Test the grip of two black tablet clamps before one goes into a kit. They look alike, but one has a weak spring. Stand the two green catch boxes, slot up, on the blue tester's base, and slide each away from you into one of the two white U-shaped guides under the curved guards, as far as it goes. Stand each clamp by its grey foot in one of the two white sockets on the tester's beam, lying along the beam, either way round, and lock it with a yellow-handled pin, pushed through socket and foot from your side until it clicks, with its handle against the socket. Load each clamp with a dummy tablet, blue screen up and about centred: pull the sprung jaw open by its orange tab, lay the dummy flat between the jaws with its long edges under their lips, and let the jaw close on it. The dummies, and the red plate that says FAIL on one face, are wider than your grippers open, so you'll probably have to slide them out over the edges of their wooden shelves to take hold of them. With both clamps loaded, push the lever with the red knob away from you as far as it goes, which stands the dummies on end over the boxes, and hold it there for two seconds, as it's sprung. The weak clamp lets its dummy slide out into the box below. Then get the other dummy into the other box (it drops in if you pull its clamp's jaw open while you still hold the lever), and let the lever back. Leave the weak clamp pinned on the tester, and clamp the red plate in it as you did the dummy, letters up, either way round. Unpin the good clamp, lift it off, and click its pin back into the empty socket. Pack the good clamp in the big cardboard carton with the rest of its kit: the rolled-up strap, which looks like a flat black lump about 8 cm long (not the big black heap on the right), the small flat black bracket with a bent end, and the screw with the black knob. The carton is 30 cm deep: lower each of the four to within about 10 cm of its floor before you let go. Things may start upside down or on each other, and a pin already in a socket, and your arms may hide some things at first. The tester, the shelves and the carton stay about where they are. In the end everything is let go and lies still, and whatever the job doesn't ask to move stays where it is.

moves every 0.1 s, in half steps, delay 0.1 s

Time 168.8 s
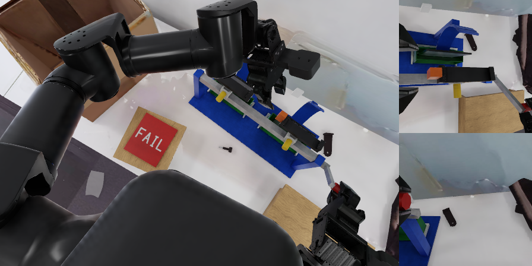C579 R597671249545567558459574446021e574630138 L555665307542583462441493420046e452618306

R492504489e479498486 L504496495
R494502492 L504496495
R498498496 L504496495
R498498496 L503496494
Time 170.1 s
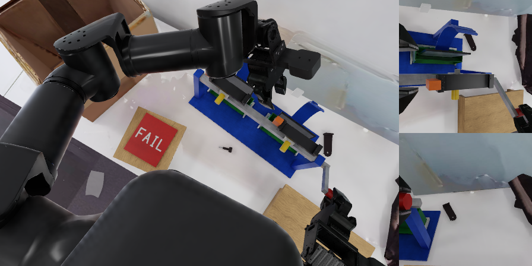C579 R594673245545567559459574447024e570629134 L555665306542583463440494420046e451619306

R500500500500500500512 L443530456509496500500
L464518470
R487482493499496498500 L464518471506498499506
R474464489500492496500 L454524468511496499506
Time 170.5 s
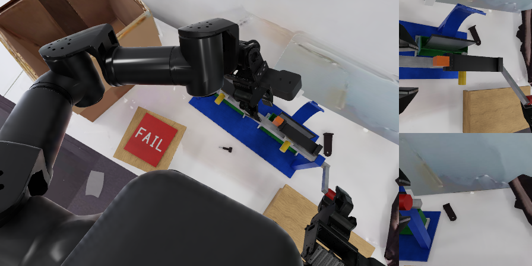C579 R594672245546567559460575447039e570628134 L547669299544584468442499419047e442623304

R465460485500490496500 L443530456510496502500
R477480487 L464520470
R479490507498490496500 L463520468504498500500
R476488527498482492500e505502504 L451526467509496500500
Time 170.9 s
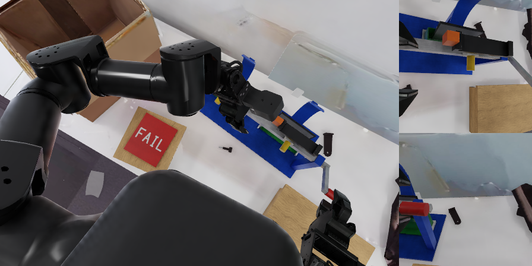C579 R589666244544565562465576445039e571625131 L539673293545585474444505417052e433626301

R470484534500476491500 L443530456509496500500
R485490519501486493500 L464520470e467520477
R484488522501486493500 L461522469504498503508e467518477
R475488529500480491500 L451528467508494502508
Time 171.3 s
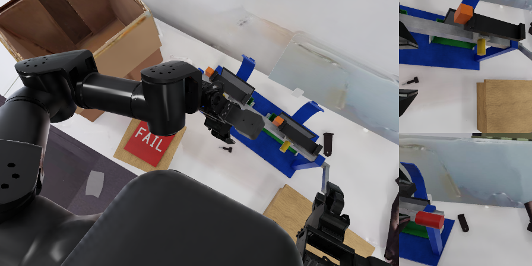C579 R584663249539562568478578441039e573625133 L530677286547586481447511416054e424630297

R473484535499478489500 L440532459510496502505
R483492520499486494500 L461522469
R486492521501486493500 L459524474505498502507
R479492525499480489500 L448530478510494502507
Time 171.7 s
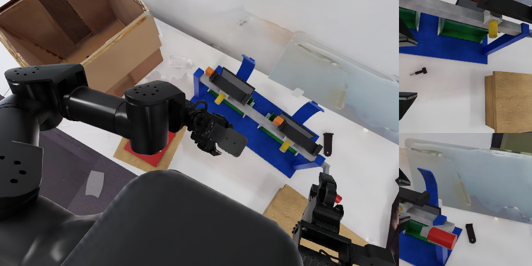C579 R580660254535560572489579439039e577625135 L522681281547587487449515415060e417632293

R477490530498478488500 L434540465510494506505
R487496518498486492500 L460526476505496504500
R487496518501486493500 L458526477505496504510
R479496525500480491500 L445534486510492506510
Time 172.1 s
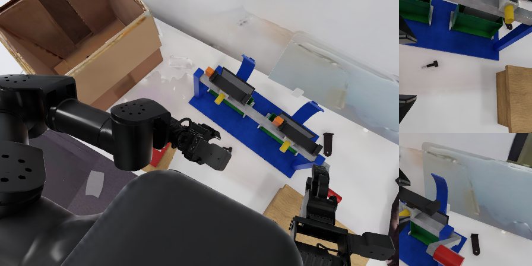C579 R576659259529558576502579439039e581624138 L513687277546588495452520415066e410632288

R477494530498478488500 L432544475509494509507
R490496519498486492500e507502510 L458528481505496504500
R489498517499486494500 L456528485506496506511e470502473
R484498522499482489500 L445534491512492505511
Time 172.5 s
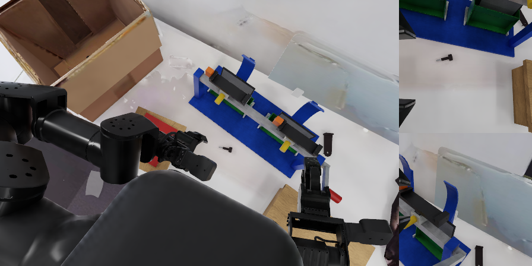C579 R572658264522557579516578439039e585624141 L503693276544590505456527414077e403632283

R483496527500478487500 L430548478509492509508
R491498516499486494500 L455530483504496507500
R491498516499486494500 L455528488504494507511
R484496525499480489500 L444534493510492506511
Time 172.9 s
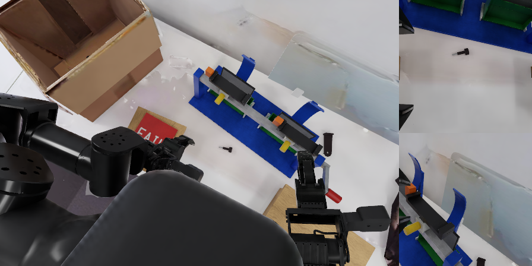C579 R569657268516556581527576441039e588623143 L494699273540591511459529414086e398631278

R483496527500478487500 L430544487512492510507
R491498516500488491500 L455530488506496508500
R491500516498488492500 L456530489505494509508
R483502523497480490500 L444534498511492508508
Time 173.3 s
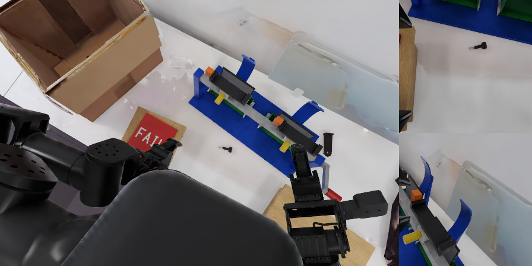C579 R565656272510556583540574446039e591623147 L485706272536591519462534414096e393630273

R485498526498478488500 L431542494512492510506
R485496528498478488500 L430540496512492510506e469494458
R484498529498478488500 L432538500513492511500e473494458
R485498528500478487500 L431536498511492512500
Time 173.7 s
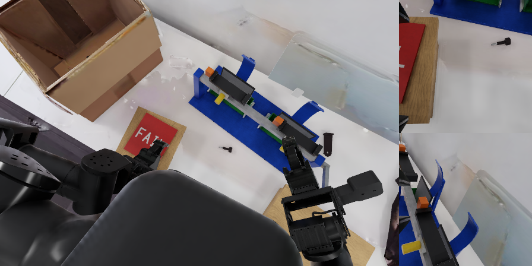C579 R561656277501557582554569452039e595623152 L473713273530590530465540415104e388629267

R483498527500478487500 L432534504514492513500
R483498527500478487500 L429532511514492513500
R485498526499478489500 L433530510514492513500
R481496533500474487500 L462518504506496508500
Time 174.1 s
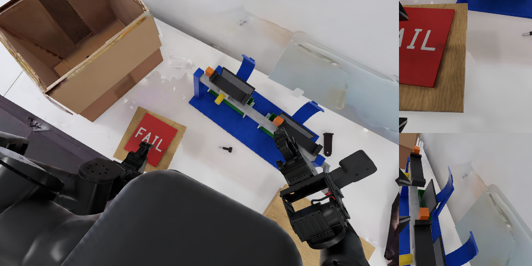C579 R557656282493558581567563461039e598624159 L460719274521589541466546418106e385629262

R478496539500470482500 L487508498
R474494541500468482500
R473492544500466482500
R473492544501466481500 Le495500487
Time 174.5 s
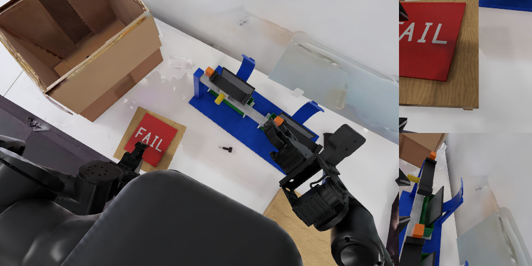C579 R551657289481561577581554478039e600626170 L457721275518589543466547418106e384628260

R474492545502468483500e502516572 Le494500485
R473494544502468483500e498514573 L496500497
R472492544504468482500
R473492544504468482500
